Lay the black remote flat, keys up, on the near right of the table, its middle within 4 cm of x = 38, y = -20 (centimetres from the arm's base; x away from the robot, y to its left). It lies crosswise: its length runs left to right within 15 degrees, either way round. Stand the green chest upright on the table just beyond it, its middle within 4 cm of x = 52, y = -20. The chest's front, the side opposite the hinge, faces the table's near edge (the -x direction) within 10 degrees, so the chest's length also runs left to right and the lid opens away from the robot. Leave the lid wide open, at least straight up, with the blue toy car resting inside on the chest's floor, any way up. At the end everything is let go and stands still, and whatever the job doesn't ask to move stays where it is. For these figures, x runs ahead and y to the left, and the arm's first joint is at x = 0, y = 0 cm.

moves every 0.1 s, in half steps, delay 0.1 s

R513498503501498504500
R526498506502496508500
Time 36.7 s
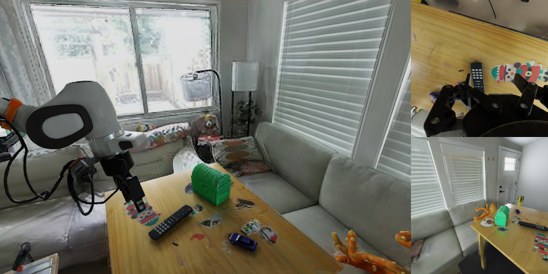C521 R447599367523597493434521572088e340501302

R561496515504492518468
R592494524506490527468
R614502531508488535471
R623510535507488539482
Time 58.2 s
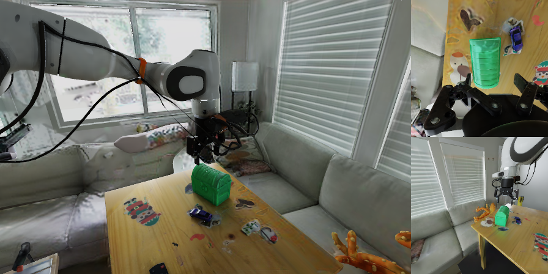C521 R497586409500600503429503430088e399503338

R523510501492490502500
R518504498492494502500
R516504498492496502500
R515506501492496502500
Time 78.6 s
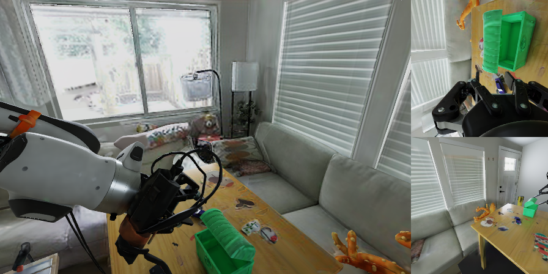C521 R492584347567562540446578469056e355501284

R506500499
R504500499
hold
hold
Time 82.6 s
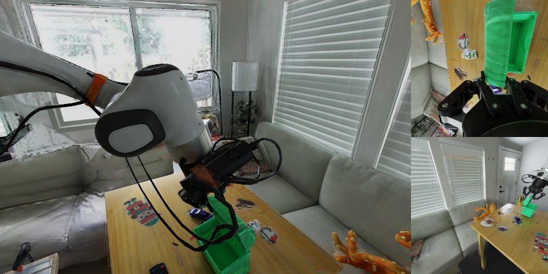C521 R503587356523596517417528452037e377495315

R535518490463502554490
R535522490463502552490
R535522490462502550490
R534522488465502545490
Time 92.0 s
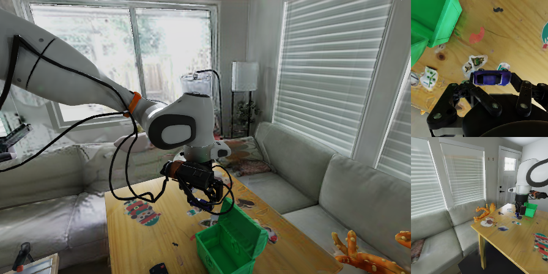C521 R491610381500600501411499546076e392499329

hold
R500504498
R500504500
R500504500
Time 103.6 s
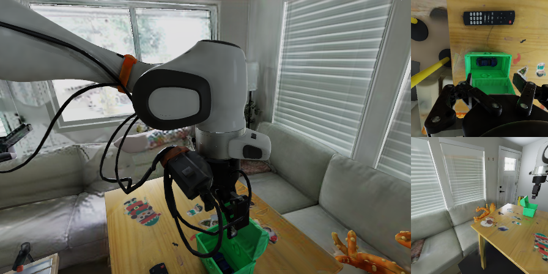C521 R504585336500600499450501586085e386496317

done
